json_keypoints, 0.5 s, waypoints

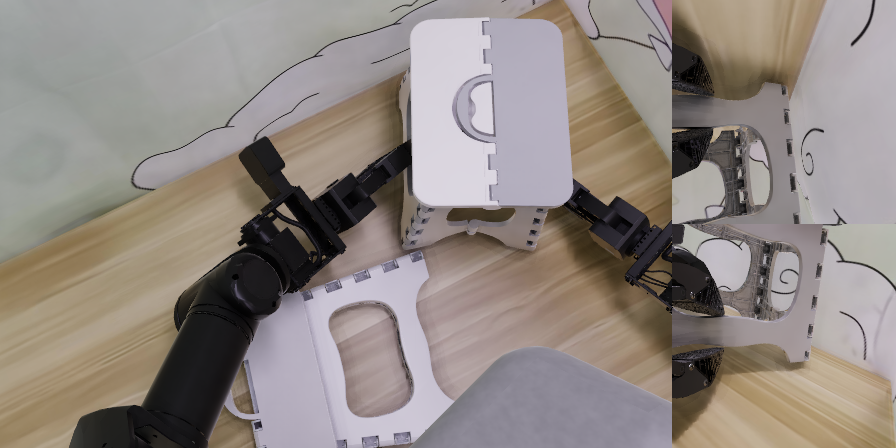R 355 -349 52, 91 29 -29, -18 -36 -91, 32. L 459 -216 48, 29 -91 -30, -20 -37 91, 32. Camera 186 36 1017, 22 -12 -97, -46 -89 0
{"right": {"points": [245.8, -383.7, 86.5, 359.9, -339.7, 75.6, 350.7, -358.7, 27.8]}, "left": {"points": [423.7, -107.1, 84.1, 453.7, -225.5, 71.2, 464.2, -206.3, 24.0]}}

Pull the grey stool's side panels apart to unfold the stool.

{"right": {"points": [242.7, -389.3, 76.4, 354.4, -353.7, 49.2, 350.6, -361.1, 31.0]}, "left": {"points": [428.1, -102.3, 76.9, 462.9, -214.1, 48.6, 466.9, -206.5, 30.6]}}
